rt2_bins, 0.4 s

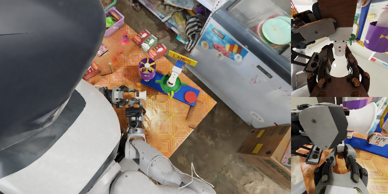R 247 0 131, 70 71 -9, 71 -70 -3, 20. L 254 4 202, 70 -71 -3, 71 70 7, 33. Camera 128 -177 925, 20 19 -96, 71 -71 1

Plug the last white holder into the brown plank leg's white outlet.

0 128 128 128 128 128 129 255 128 128 121 128 128 129 197
